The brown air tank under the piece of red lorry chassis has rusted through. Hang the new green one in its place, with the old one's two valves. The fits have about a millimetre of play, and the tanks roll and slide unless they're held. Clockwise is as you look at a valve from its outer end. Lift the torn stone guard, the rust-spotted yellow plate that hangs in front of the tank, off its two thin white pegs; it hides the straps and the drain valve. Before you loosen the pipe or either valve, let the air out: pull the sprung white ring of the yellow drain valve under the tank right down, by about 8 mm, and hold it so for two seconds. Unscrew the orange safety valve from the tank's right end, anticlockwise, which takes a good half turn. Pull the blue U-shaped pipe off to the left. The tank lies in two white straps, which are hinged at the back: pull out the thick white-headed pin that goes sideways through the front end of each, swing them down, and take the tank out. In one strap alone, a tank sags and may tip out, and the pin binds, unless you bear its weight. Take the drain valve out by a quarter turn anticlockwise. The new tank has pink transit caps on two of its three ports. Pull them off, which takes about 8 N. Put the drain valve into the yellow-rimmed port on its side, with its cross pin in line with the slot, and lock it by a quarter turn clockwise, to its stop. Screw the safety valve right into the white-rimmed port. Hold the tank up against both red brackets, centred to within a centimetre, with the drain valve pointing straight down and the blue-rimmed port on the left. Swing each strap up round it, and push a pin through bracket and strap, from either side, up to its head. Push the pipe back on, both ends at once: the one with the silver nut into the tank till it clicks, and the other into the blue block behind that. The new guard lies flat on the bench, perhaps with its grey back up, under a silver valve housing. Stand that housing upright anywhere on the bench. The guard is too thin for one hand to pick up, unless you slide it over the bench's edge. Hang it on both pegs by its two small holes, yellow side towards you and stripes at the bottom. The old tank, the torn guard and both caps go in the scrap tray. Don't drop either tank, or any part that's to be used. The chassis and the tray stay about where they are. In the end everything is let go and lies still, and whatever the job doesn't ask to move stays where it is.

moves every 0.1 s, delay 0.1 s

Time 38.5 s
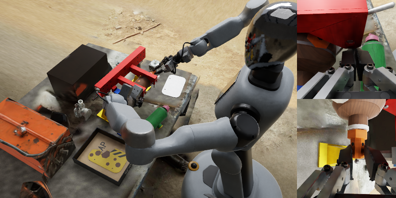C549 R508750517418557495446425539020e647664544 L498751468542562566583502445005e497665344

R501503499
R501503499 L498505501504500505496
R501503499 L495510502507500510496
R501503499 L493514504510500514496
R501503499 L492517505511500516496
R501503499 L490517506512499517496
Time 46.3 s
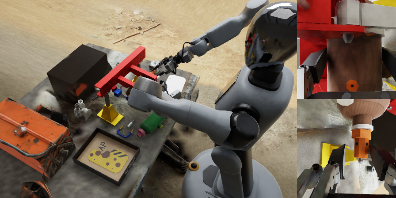C549 R509750516419559494444427538037e648664544 L496749495448524582521597486076e498661390

R505490502 L500496501
R512485503 L500497501
R515482503 L500497501
R515483502 L500497501
R509486499497501497500 L500497501e503495505
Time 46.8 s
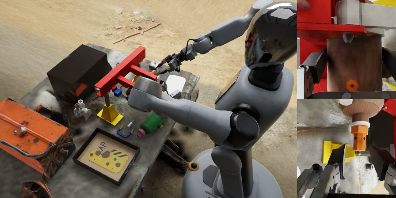C549 R514746517419559494444427538037e655665543 L496749495448524582521597485076e498661390

R503489495493500493500 L500497501e503495505
R498484491489499487496 L501497502
R498481489485500482500 L501497502
R496476488483500480493 L500497502
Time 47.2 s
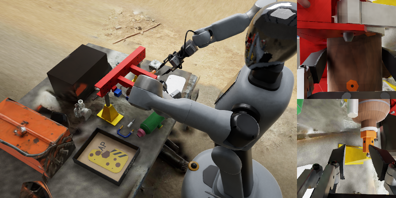C549 R519745512431571483432444547036e654663542 L495749495448524582521597485076e499660391

R498477488481499478495 L500497502
R497479491483500479495 L501497502
R495481494485501481500 L501497502
R496486496488501486500 L500497502
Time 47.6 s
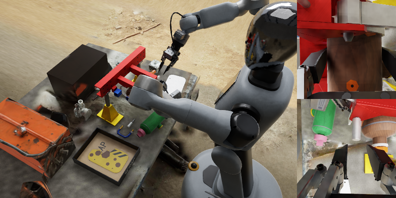C549 R520738504458582461418484555030e640653543 L495749495448524582521597485076e499660391

R496490500492501490500 L500497502
R497494502496501495500 L501497502
R495496503 L501497502
R497498502 L500497502
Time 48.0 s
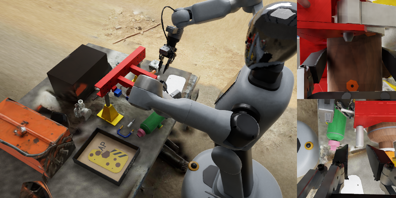C549 R520735502468582453417500556029e631650543 L495749495448524582521597485076e499660391

R498498501 L500497502
R498497501 L501497502
R498497501 L501497502
R498497501 L500497502
R498498501 L500497502
R499498501 L501497502
R499499500 L501497502
L500497502
L500497502
L501497502
R497504498 L501497502
R494509495 L500497502
